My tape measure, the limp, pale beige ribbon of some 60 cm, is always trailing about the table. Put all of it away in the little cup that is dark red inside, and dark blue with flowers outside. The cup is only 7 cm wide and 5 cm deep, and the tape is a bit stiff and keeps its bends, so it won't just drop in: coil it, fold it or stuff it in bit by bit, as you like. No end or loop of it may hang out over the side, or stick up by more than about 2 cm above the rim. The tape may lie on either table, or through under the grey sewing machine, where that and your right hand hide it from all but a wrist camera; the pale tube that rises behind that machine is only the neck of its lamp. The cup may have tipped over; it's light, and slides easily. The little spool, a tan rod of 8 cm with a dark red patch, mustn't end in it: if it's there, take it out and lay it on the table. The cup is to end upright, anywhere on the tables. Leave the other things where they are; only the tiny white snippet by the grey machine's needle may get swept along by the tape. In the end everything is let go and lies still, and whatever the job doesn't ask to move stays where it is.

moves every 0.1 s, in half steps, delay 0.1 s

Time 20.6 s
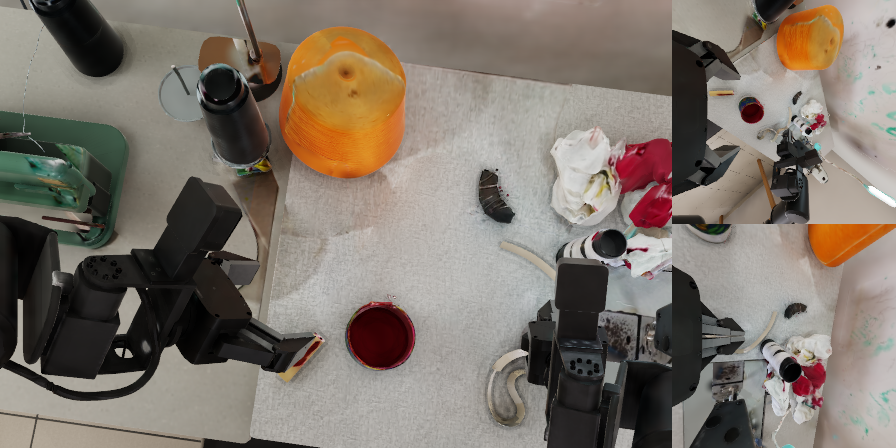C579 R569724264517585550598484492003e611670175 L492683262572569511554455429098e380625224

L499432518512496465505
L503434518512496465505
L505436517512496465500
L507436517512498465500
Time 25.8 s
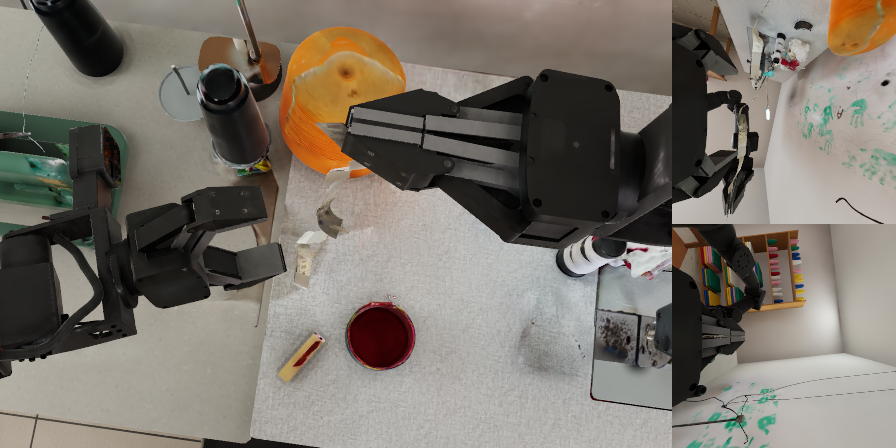C579 R504590276401490511510508599003e608648232 L497644274597500525495402520106e377617215

R488390500518474519498
R492434499510484512498
R496478501503496504498
hold
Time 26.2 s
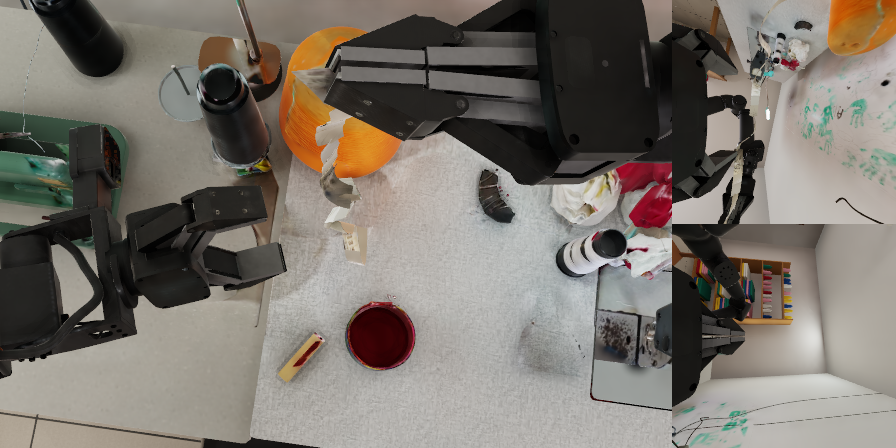C579 R503574276402479496496500600003e602643241 L497644274597500525495402520106e377617215

hold
hold
hold
hold
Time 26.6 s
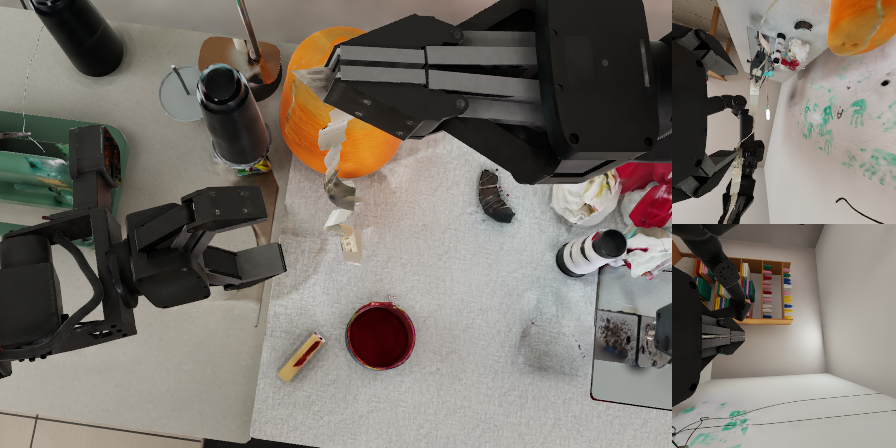C579 R503574276402479496496500600003e602643241 L497644274597500525495402520106e377617215

hold
hold
hold
hold
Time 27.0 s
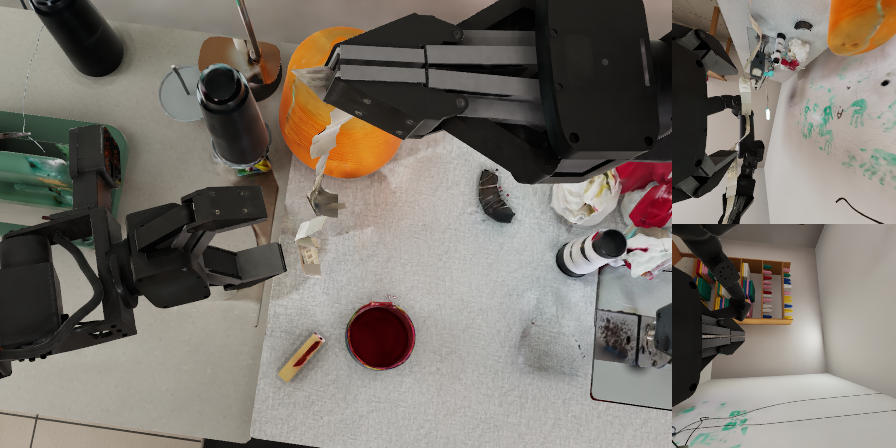C579 R503574276402479496496500600003e602643241 L497644274597500525495402520106e377617215

hold
hold
hold
hold
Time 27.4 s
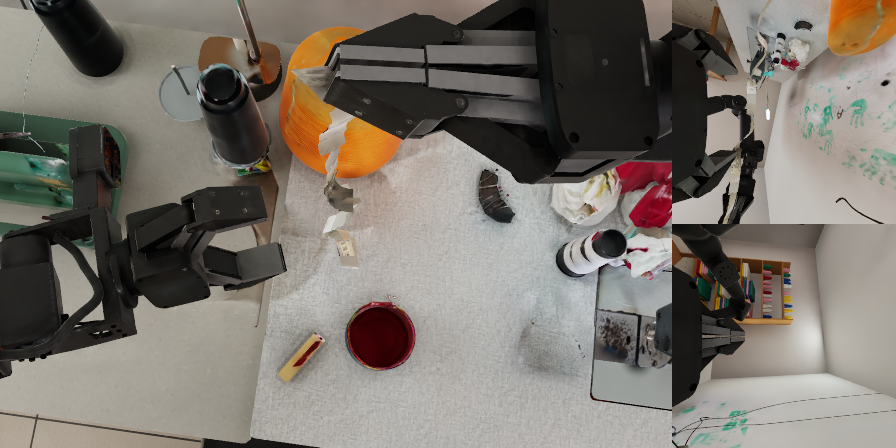C579 R503574276402479496496500600003e602643241 L497644274597500525495402520106e377617215

hold
hold
hold
hold
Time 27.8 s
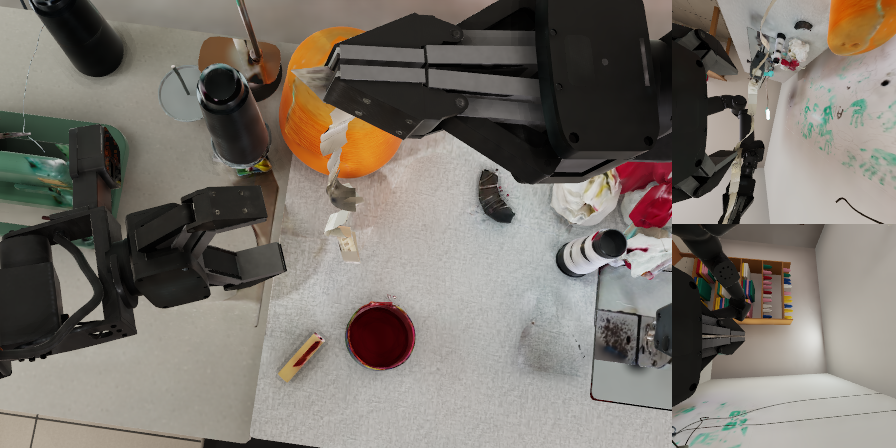C579 R503574276402479496496500600003e602643241 L497644274597500525495402520106e377617215

hold
hold
hold
hold
